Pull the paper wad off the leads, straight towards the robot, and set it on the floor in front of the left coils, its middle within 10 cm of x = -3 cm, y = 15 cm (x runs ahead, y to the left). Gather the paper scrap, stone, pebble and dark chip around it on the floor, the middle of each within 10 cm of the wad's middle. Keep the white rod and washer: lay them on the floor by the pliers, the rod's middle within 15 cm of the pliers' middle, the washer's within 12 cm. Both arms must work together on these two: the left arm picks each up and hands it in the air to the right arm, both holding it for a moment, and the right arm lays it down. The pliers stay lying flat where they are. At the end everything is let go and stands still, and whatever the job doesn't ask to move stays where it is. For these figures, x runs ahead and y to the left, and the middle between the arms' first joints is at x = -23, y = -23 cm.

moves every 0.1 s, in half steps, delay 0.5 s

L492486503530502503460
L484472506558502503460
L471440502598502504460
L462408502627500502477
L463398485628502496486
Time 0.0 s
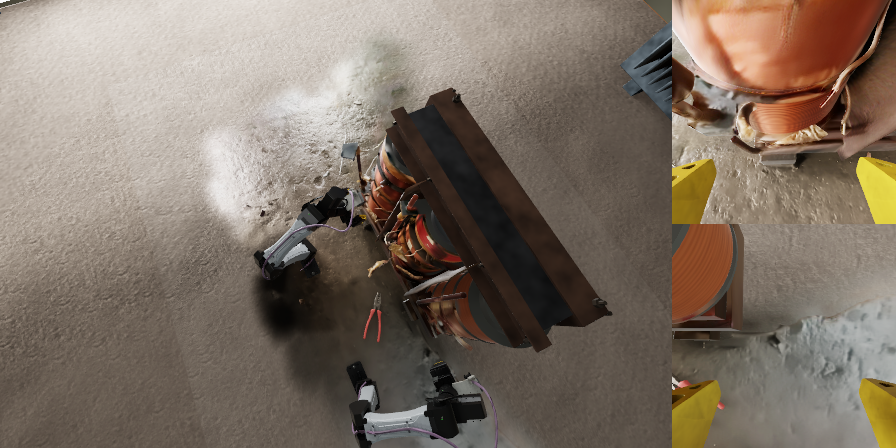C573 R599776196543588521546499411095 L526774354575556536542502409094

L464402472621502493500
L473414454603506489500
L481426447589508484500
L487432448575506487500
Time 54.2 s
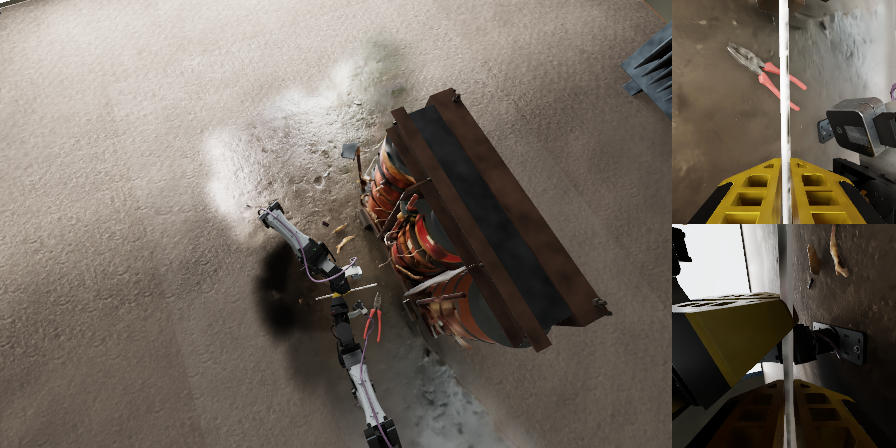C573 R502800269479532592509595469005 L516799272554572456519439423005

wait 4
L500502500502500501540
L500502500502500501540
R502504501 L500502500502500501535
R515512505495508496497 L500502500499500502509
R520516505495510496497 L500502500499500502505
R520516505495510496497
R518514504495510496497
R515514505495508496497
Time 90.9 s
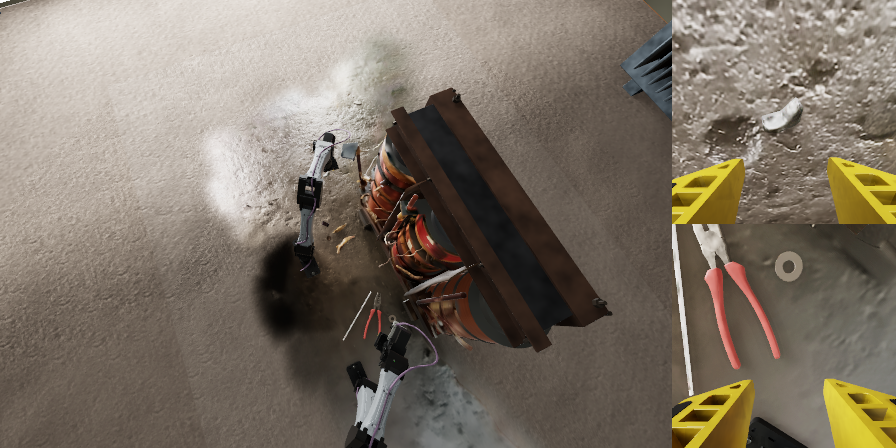C573 R554822225509598518590499457047 L489838428499600506595499532055

L498508508500498500500
L497512505
L498516504
L498512499
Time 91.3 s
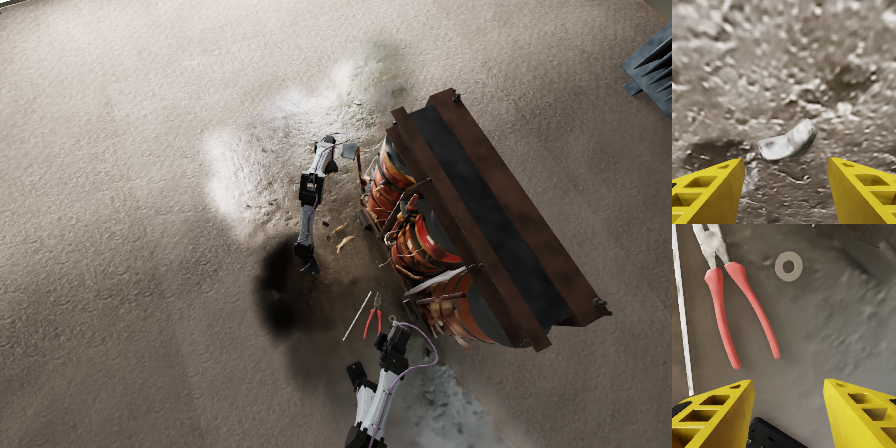C573 R554822225509598518590499457047 L489848428497600499594503534055

L500508500
L500506500
L500504500
L500504500
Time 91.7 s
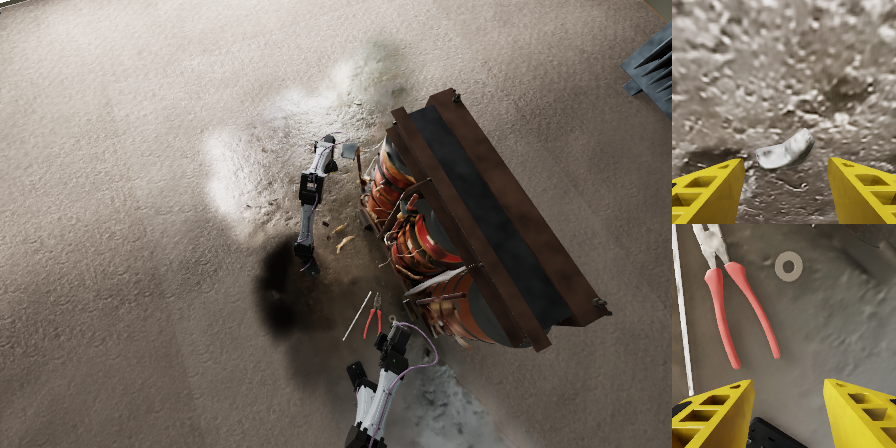C573 R554822225509598518590499457047 L489849429498600499594502534055

L500504500
L500504500
L500504500
L499504497
L499504497
L499504497
L500504496
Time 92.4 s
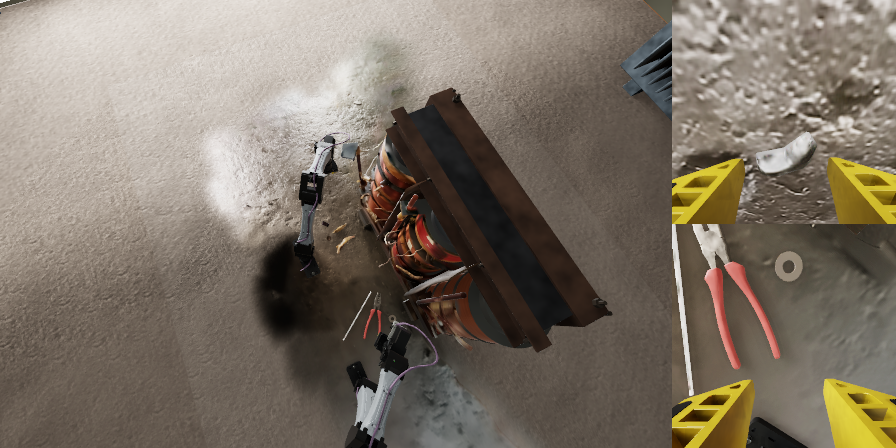C573 R554822225509598518590499457047 L489850430498600499594503535055

L500504496
L500502496
L499502497
hold
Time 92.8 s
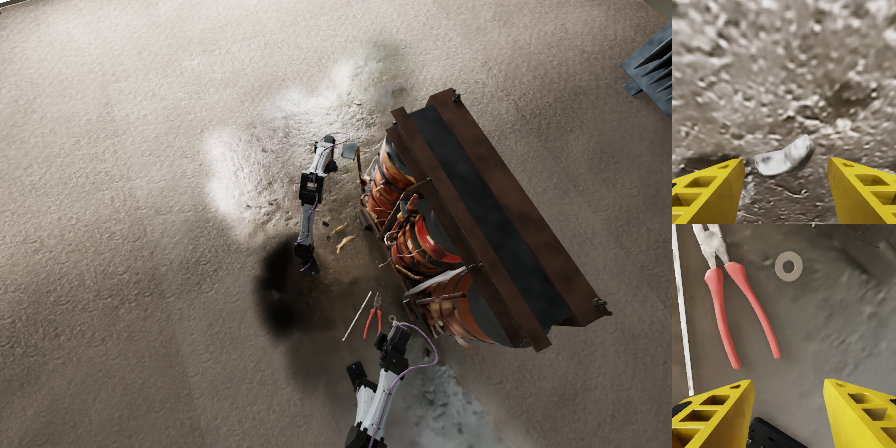C573 R554822225509598518590499457047 L489850430498600499594502535055

hold
L499500497499500502460
L499500497499500502460
L499500497499500502463
L501500498500500500464
L501500498500500500464
L501500498500500500464
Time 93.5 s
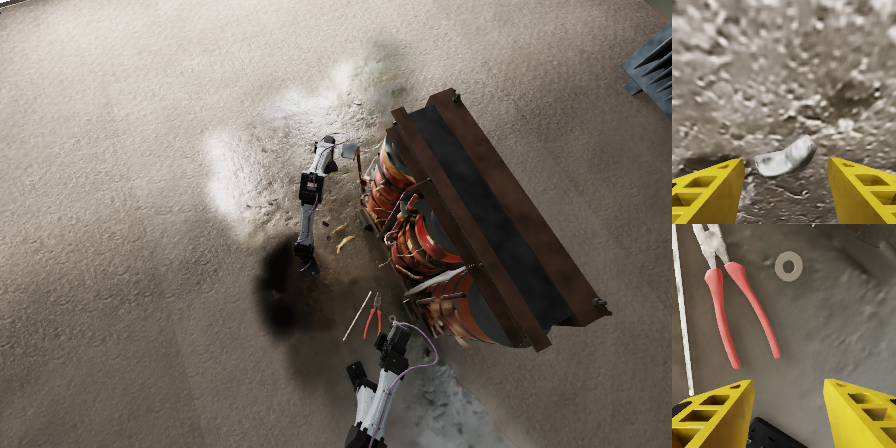C573 R554822225509598518590499457047 L489850430498600499594503535046

hold
hold
hold
hold
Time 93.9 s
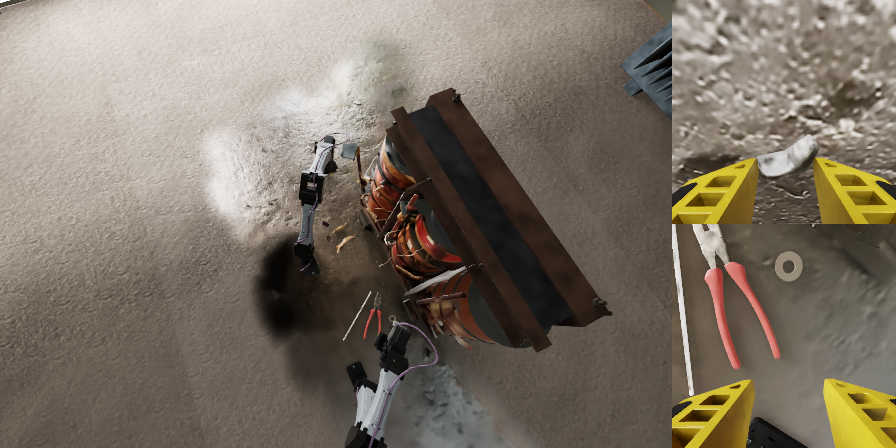C573 R554822225509598518590499457047 L488850430498600499594503535036

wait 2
L500484500503500499490
L501466503507500499490
L503436504517508497490
L506404507527516495490
L521382483540548495490
L537366469554576494490
L546392422550592497490
L559424393545598499490
L560454373541598502490
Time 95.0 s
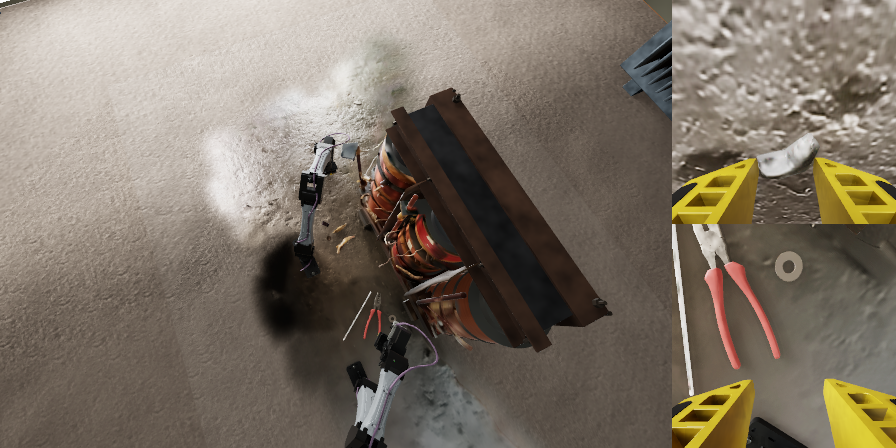C573 R554822225509598518590499457047 L488849428497600499594503535036

L557466365542596500490
L552468370546590495490
L551464378550584488490
L541492404534562489490
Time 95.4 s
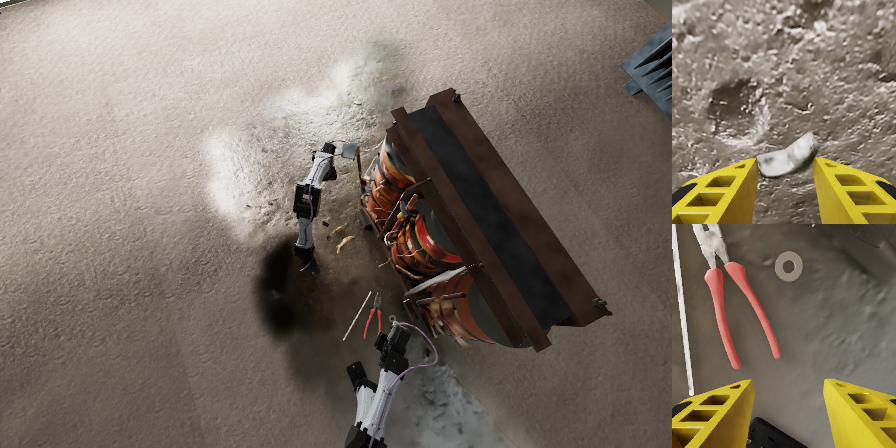C573 R554822225509598518590499457047 L491837413501599513600499505036

L530522426516544494490
L522538464499524502490
L518540486493514506490
L519522511496508503490
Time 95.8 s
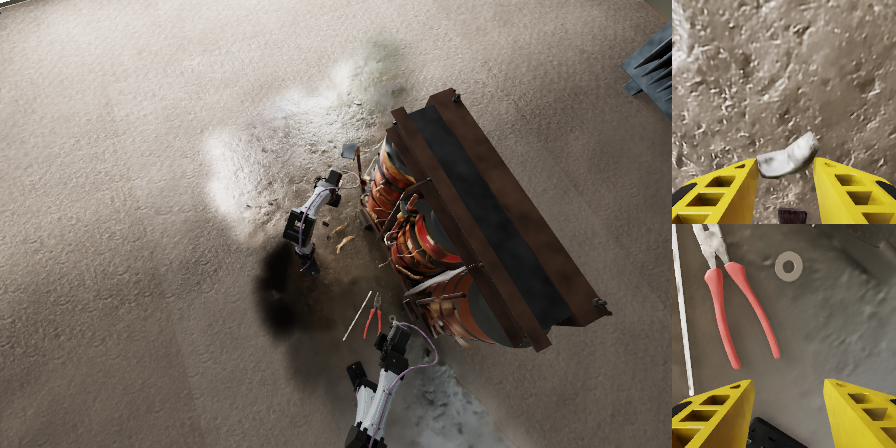C573 R554822225509598518590499457047 L498836379509597523589502455036

L520512518500506500490
L519506520501506498490
L518506517500506500490
L519498520501506498490
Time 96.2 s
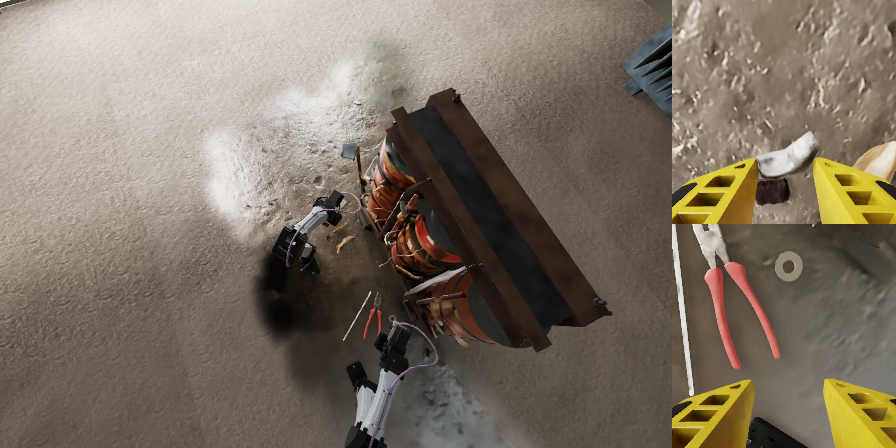C573 R554822225509598518590499457047 L499843366511597521581504442036

L520488523505506494490
L522486524508506493490
L522486524508506493490
L522484524510506494490
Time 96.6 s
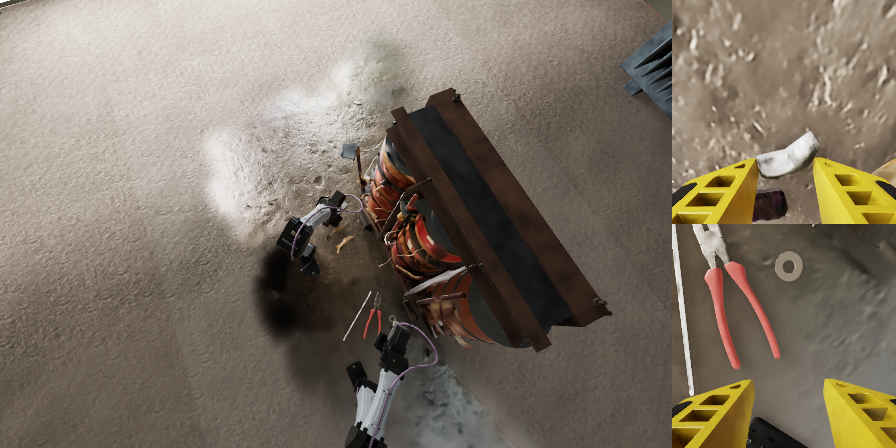C573 R554822225509598518590499457047 L499849365506599514581503441036

L522486524510506494490
L520486523510504494490
L517486519507504494490
L512488512504502495490
L505492504
hold
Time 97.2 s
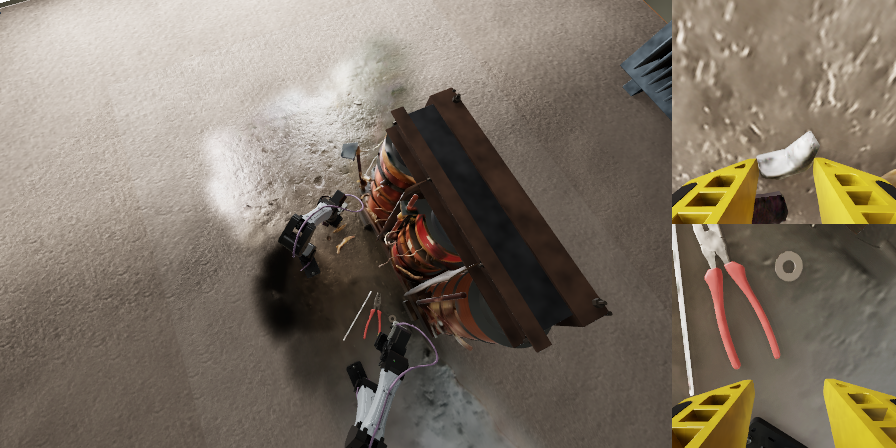C573 R554822225509598518590499457047 L499850365505599512580503440036

L500500496
L500498496
L500500496
L497500496
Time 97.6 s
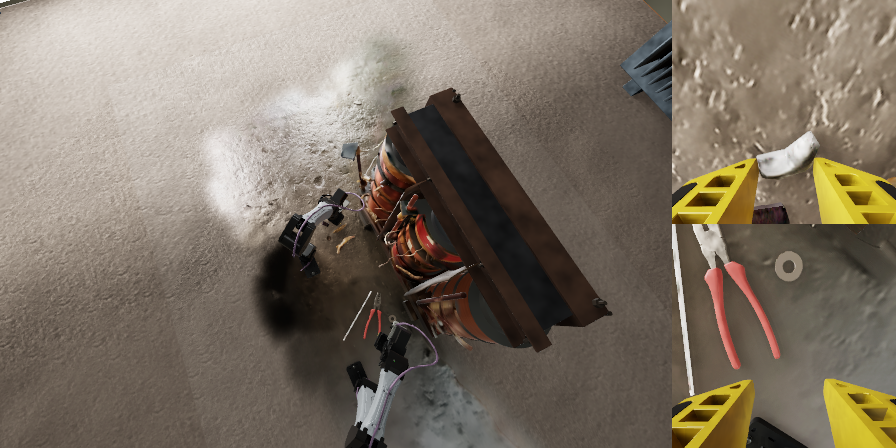C573 R554822225509598518590499457047 L502848368507598516579504439036

L497500496
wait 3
L500498500500500500518
L500498500500500500518
L500498500500500500516
